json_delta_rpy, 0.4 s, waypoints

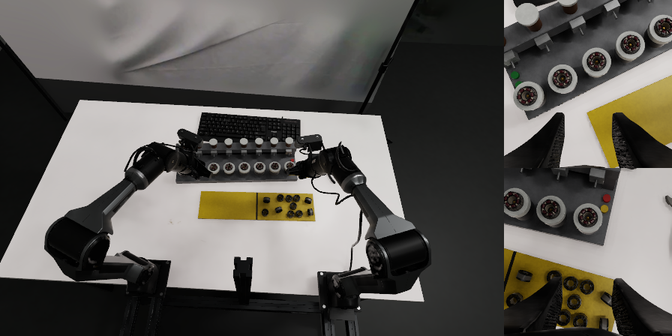R 334 -181 194, 37 15 -91, 28 -96 -5, 39. L 320 178 195, 42 -13 -90, -37 -93 -4, 36. Camera -131 -20 983, 50 1 -86, 6 -100 2

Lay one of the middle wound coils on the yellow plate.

{"right": {"position": {"x": 80.3, "y": 89.0, "z": -83.1}, "rotation": {"roll": -6.4, "pitch": 12.1, "yaw": 9.7}}, "left": {"position": {"x": 76.5, "y": -95.2, "z": -76.0}, "rotation": {"roll": 4.4, "pitch": 15.2, "yaw": -6.1}}}
